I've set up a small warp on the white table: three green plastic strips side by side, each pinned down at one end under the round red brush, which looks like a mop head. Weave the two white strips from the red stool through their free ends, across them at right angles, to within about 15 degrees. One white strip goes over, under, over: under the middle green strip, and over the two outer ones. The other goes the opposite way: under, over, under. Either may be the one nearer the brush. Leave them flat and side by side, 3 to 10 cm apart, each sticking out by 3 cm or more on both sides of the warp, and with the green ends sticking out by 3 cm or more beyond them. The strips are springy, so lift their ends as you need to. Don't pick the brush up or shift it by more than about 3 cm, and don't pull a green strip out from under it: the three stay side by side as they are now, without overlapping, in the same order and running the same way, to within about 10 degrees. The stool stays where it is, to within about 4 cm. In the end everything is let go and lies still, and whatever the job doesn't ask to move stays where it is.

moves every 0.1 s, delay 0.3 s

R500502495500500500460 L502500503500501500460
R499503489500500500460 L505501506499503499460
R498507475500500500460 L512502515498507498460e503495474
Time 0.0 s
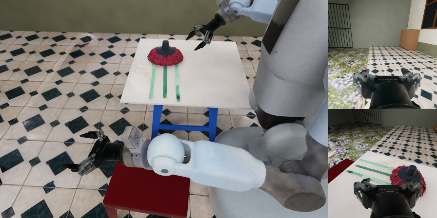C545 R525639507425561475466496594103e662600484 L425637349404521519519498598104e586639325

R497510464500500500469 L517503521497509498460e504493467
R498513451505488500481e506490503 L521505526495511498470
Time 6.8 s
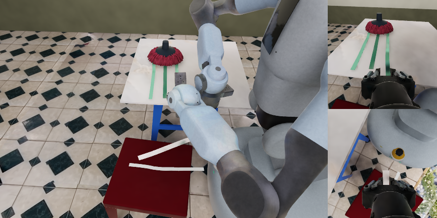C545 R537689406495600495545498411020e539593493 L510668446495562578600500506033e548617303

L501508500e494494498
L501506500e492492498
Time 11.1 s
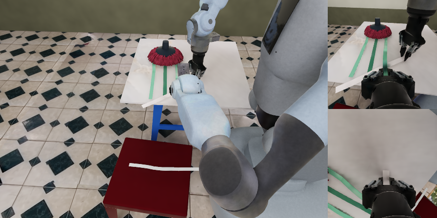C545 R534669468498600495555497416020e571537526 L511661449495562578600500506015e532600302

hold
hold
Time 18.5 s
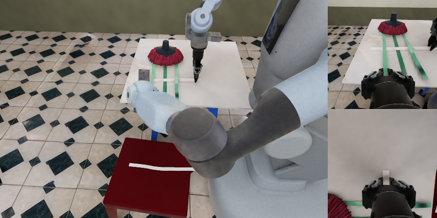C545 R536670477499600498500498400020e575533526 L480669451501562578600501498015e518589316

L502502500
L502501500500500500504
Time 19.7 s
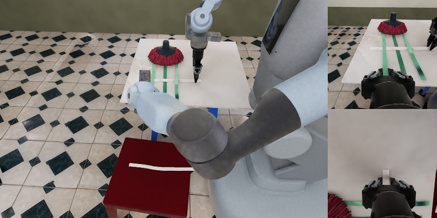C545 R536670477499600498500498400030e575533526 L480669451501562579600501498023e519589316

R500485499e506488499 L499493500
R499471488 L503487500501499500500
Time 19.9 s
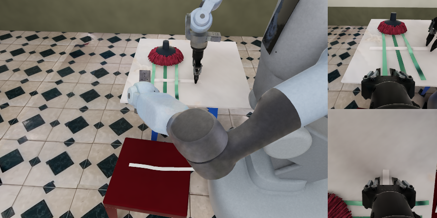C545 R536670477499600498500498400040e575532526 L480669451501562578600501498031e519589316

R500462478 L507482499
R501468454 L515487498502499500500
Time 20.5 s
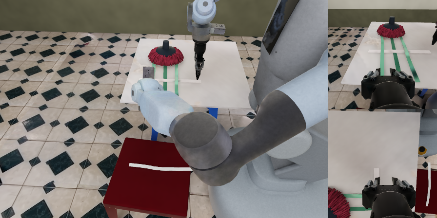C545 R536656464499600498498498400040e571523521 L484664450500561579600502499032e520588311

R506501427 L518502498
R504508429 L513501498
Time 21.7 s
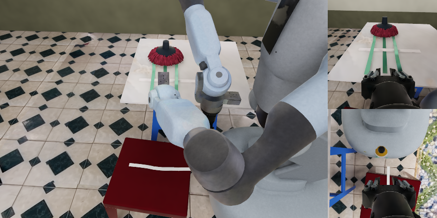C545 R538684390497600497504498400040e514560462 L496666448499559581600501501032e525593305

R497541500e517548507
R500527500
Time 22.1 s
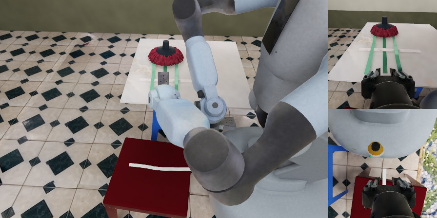C545 R537707385497600497504498400040e518581458 L496666448499559581600501501032e525593305

R499503500e505510505
hold
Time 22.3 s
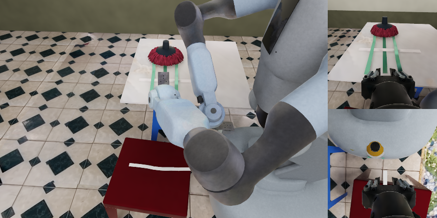C545 R538712385497600498503498400040e520587458 L496666448499559581600501501032e525593305

R498500499
hold
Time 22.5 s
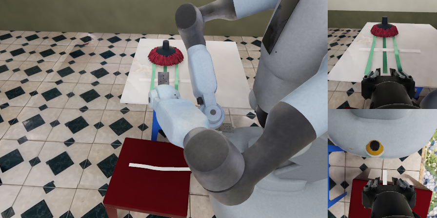C545 R537713385497600498504498400040e521588459 L496666448499559581600501501032e525593305

hold
hold
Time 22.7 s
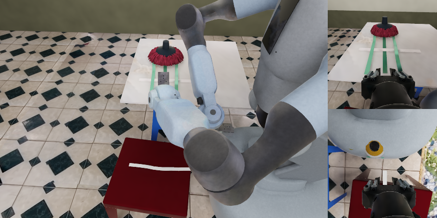C545 R537713385497600498503498400040e521589459 L496666448499559581600501501032e525593305

hold
hold
hold
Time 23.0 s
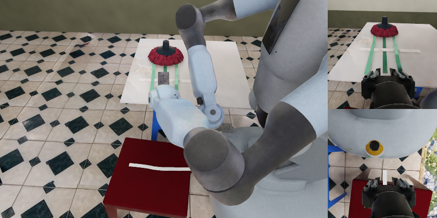C545 R537713385497600498503498400040e521589459 L496666448499559581600501501032e525593305

R498504500 L500505506
R497508500 L500510511
R495516500 L501511512
R495523500e514525503 L500509509
R496522501e516528505 L499507505
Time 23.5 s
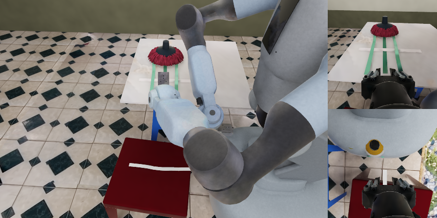C545 R536714385497600497503498400040e521590459 L496667449499559581600501501032e525594307

R501519501 L499506501
R500511500 L499505499
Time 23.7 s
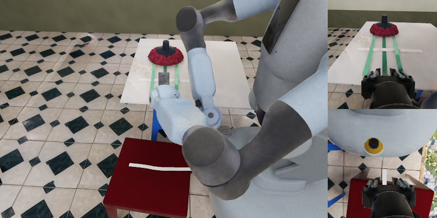C545 R535717385496600497504497400040e523592459 L496669452499559581600501501032e525595309

R500507500 L499504499
R501504500e508510504 L500504499
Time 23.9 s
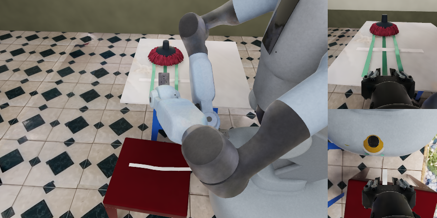C545 R535722385497600497504498400040e526597460 L496670453499559581600501501032e524596310

Re507509505 L500504499
R502501500500500499468 L500504499
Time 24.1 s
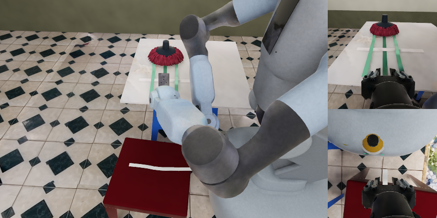C545 R535724385497600498503498400040e527599460 L496670453499558581600501501032e525596310

R499500500500500500468 L500504499
R499499500500500500478 L501504498500500500477
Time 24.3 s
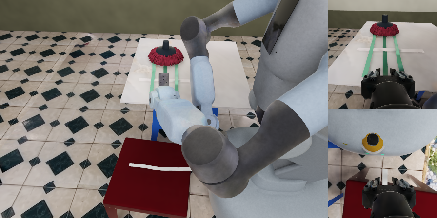C545 R535724385497600498504498400040e528600460 L496670453499558581600501501032e525596310

R500499500500500500494e508509506 L501504498500500500477
R500499500500500500494e510511507 L501504498499500499484
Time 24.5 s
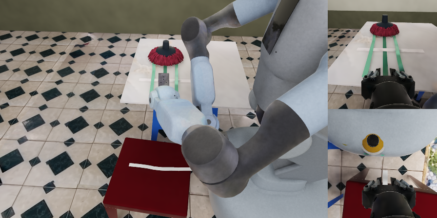C545 R535725385497600498504498400022e528601461 L496670453499558581600501501032e525596310

R504501500500500499494 L501503498499500499494
R500495500 L501503498499500500494
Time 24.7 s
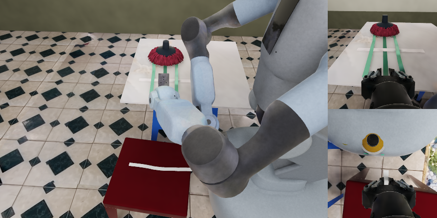C545 R534724385497600498504498400015e529601461 L496670453498558582600501501021e525596310

R499489500 L501503498499500500494
R499474500e504500514 L501500499
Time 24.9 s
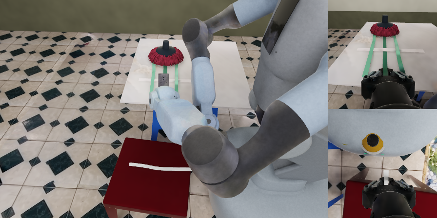C545 R535724385497600498504498400015e530603462 L496670453499558582600501501016e525596310

R498463500e504498519 L501497500500500500490
R499470497 L501496500
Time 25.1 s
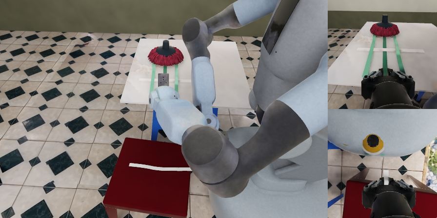C545 R535723385497600498504498400015e530603462 L496670453499558582600501501016e525596310

R499481498 L501495500
R499491501 L500495501
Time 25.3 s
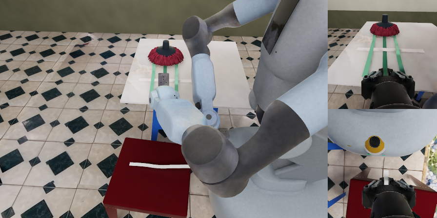C545 R535717386497600499504499400015e530602465 L496670453499558581600501501016e525596310

R497496501 L499495502
R497499502 L499495502
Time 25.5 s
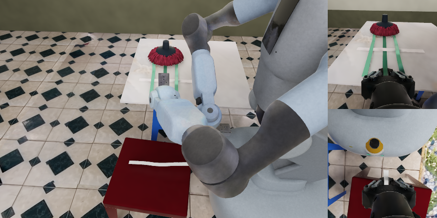C545 R535712385497600498505498400015e530601466 L496670453499559581600501501016e525596310

R497499502 L499495502
R497499501 L499495502
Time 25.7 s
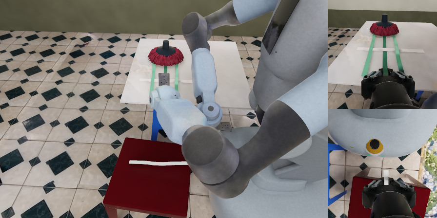C545 R535711385497600498505498400015e529600467 L496670452499559581600501501016e525596310

R497499501 L498495502
L498496502
L499497501
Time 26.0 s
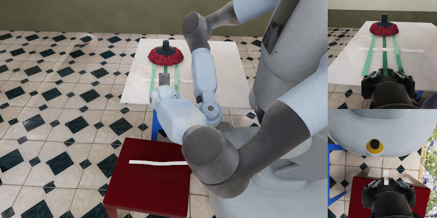C545 R535711385497600498504498400015e529600467 L497670452499559581600500501016e525596310

hold
hold
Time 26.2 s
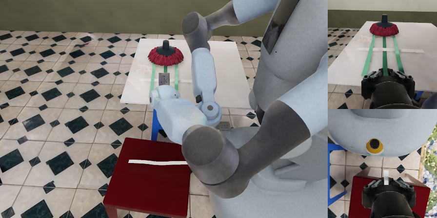C545 R535710385497600498504498400015e530600467 L496670453499559581600501501016e525596310

hold
hold
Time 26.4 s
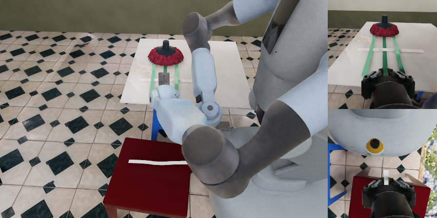C545 R535711385497600498504498400015e530600467 L496670453499558581600501501016e525596310

hold
R501497504 L500497502499501500490
R502493508 L500495503
R503483517500499502490 L501492505499501501490
R504476523499498503490 L502493504498501501490
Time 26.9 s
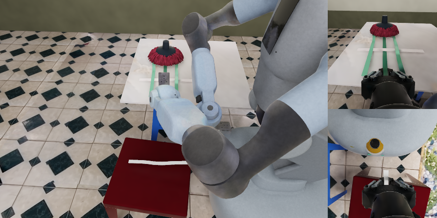C545 R535710385497600498504498400015e530600468 L496669453499558581600501501016e524595310

R508470529499498502490 L501492505497501501490
R510465533500498502490 L500492504496501501490
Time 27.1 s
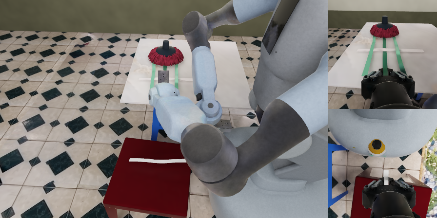C545 R535709388497600498504498400015e530599471 L496668453499559581600501501016e524595310

R509462532500497503490 L500493503495501501490
R509461530499497503490 L500494502495500500490
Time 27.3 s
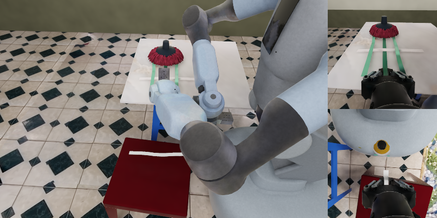C545 R536704394495600498505498400015e530596477 L496667454499561580600502500016e523594311

R508457525499497503490 L500495502495500500490
R507454520499497503490 L500496502495500500490e490484509
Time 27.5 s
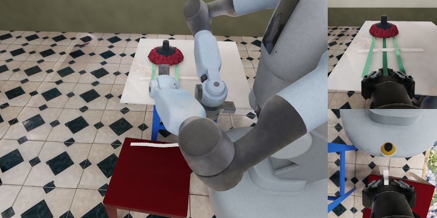C545 R538697401493600498506499400015e532591485 L496666454499563577600502499016e522592312

R504455508499497502490 L500496502495500500490e488481510
R503458502499498501490e494470506 L500499500494501501490
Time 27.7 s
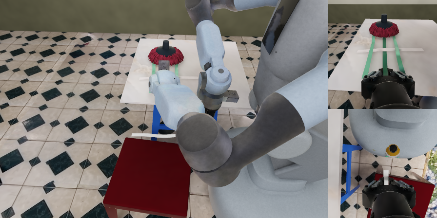C545 R539689408491600498508499400015e533585492 L496665455499566575600502500016e520591314

R501470498e491473500 L501500499494501501490
R500481499500499502490 L501500499495500500490
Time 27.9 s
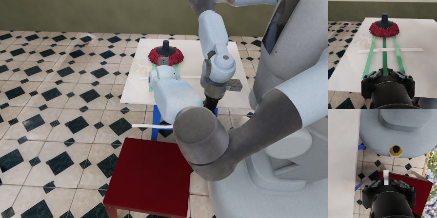C545 R540680412489599498510499401015e535579497 L496663455499568573600501500016e518588315

R502489503500501501490 L501502499495500500490e491481509
R502490505500502500490 L502503498495500500490e489477510
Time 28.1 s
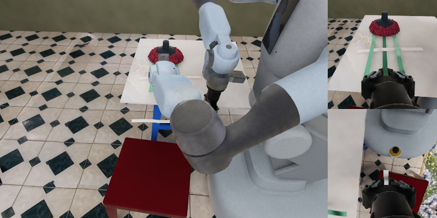C545 R540672412489599497511498401015e534574498 L496663455499571570600502499016e517585317

R500492515500506499490e504477511 L499504496496500500490
R499493522499508500490e510474518 L499505495497499500490
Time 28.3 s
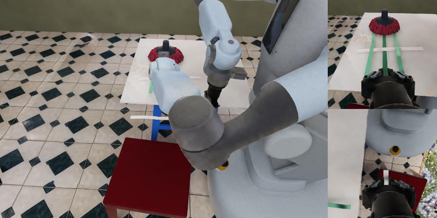C545 R540669412487599497511498401015e533571498 L496663455499574568600501500016e515583319

R498496529500508501490 L500506495497499500490e495486505
R501499528500508500490 L502505496e493482506
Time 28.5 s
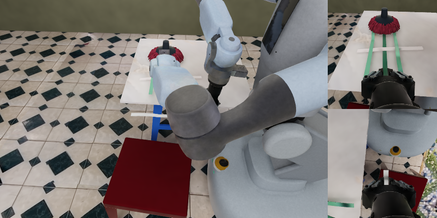C545 R540667414488599497509498400015e534569500 L496663455499575566600501500016e513579321

R499501527500508500490 L500504497
R498501527500508500490 L500504498
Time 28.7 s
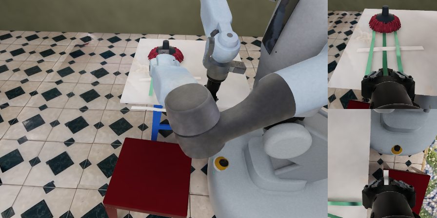C545 R540666419487599498503498400015e536564504 L496664454499576564600501501016e513578321

R500503525500505499490 L501502499
R500504523 L500502499e495485506
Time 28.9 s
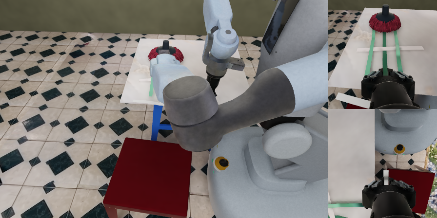C545 R540666425487599498497498400015e542563509 L496664454498577564600501501016e512575322

R501506525500498498490 L500502499e495482507
R501507528500496497490 L498503497
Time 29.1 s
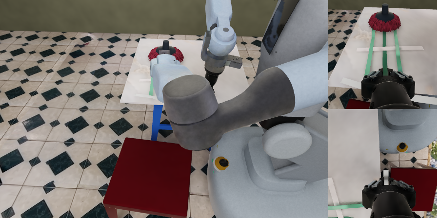C545 R539667430487599499492498400015e547561514 L496664454498577564600501501016e511574322

R499506531500495497490 L500502498
R499504532500494496490
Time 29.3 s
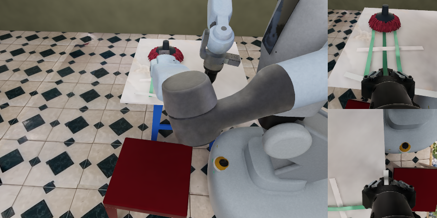C545 R540668435489599499492498400015e552560518 L496664454499577564600501501016e511572323

R499502532500494496490 Le496486506
R498500531500494497490 Le496484507
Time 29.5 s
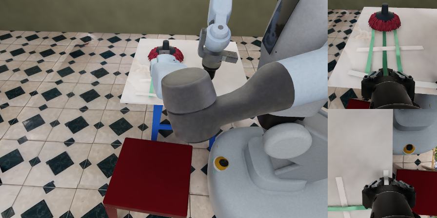C545 R540669441491600498496498400015e558558521 L496665454498577563600502500016e510571323

R498500528500495498490
R498500525500495499490
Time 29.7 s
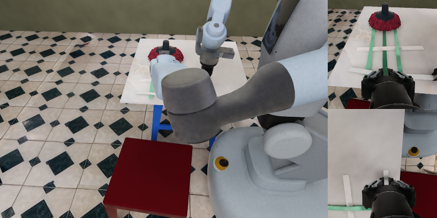C545 R540670448495600498501498400015e565556525 L496665454499577563600501501016e510570324

R499500519500496499490 L500501500500500499517
R499499514500497500490 L500501500500500499517
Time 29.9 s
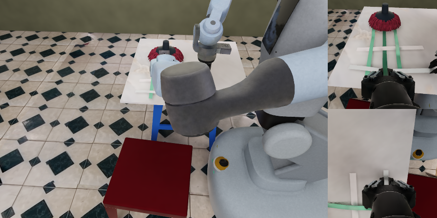C545 R540670454497600498506498400015e571554527 L496665454498577563600502501016e510567325

R498499507 L499500500500500500514
L500499500500500500505e498490504
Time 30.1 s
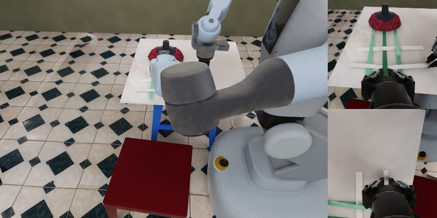C545 R540670459498600498510498401015e575553529 L496665454499577563600501501017e510567325

L500498496e498489500
L499497490
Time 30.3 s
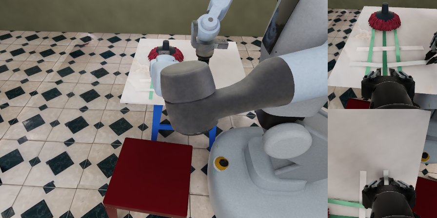C545 R539670462498600498512498401015e578553529 L496665453499577563600501501029e509567325

L500493478
L502490470
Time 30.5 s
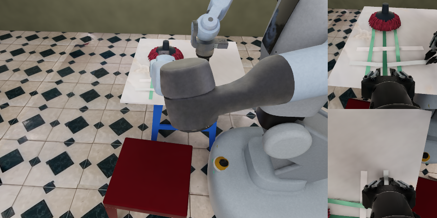C545 R539670462498600498512498401015e578553529 L496665453499577563600501501032e509565325

L501488466
L503488467
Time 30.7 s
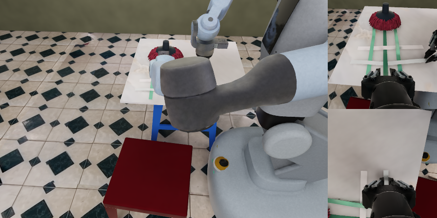C545 R539670462498600498512498401015e578553529 L496664450499578563600501501032e509563323

L502491476
L503494485
